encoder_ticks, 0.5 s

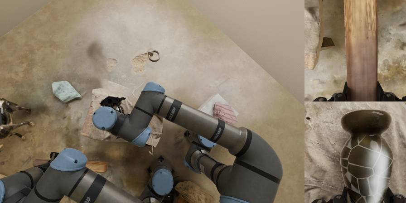R joints 111 -93 99 -99 -89 49, 400 124 297, 5 4 -100, -48 -88 -6, 51. L joints 104 -95 87 -82 -90 152, 400 420 388, 0 0 -100, -68 74 0, 41. Camera 266 14 1059, 12 -11 -99, -68 -74 0
3314,985,3174,920,1039,2610,51,3236,963,3035,1121,1025,3773,41

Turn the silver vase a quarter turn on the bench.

3296,1033,3122,920,1041,2901,11,3236,963,3035,1121,1025,3773,1
